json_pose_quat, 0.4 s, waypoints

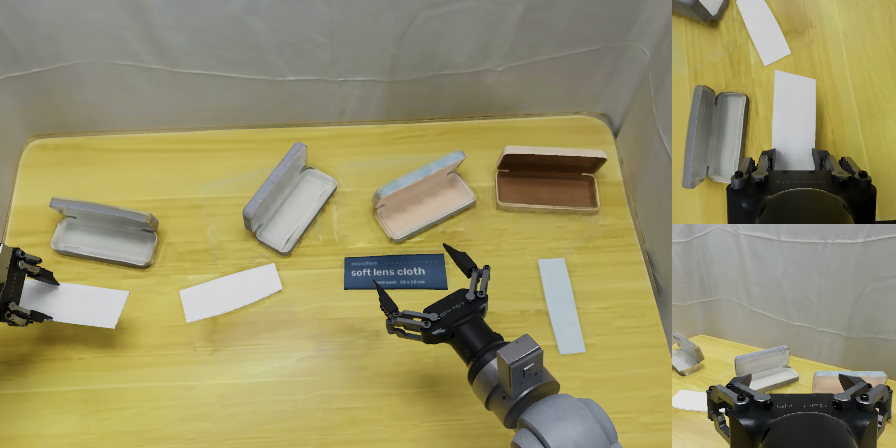R 426 -223 178, 95 15 -27, 16 -99 1, 102. L 572 236 100, 9 -26 -96, -88 43 -20, 44. Camera 90 0 1012, 44 -16 -88, -35 -94 0
{"right": {"position": [0.426, -0.223, 0.178], "rotation": [0.042, -0.795, -0.068, -0.601], "gripper": 0.102}, "left": {"position": [0.572, 0.236, 0.100], "rotation": [0.028, 0.517, -0.845, 0.137], "gripper": 0.044}}

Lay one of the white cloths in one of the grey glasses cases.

{"left": {"position": [0.608, 0.246, 0.104], "rotation": [0.018, 0.502, -0.851, 0.153], "gripper": 0.032}}
